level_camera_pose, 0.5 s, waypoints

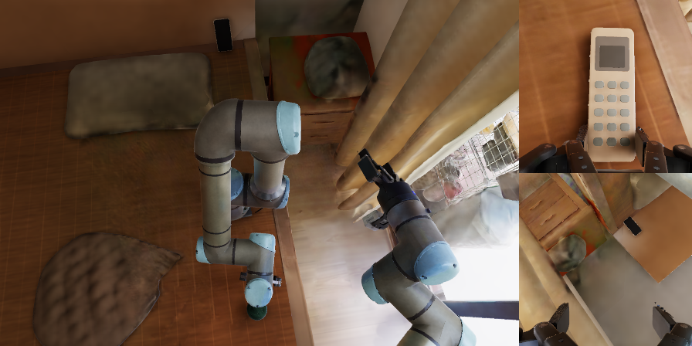R 282 770 332, -14 42 90, -78 -61 16, 87. L 7 1271 88, 4 98 21, 99 -1 -15, 51. Camera 1284, 0 93 36, 100 0 0
R571692333486542590422439516087 L502818272504598521599499485051

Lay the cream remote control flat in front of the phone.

R571692333486542590422439517087 L503811274502598522599501487010
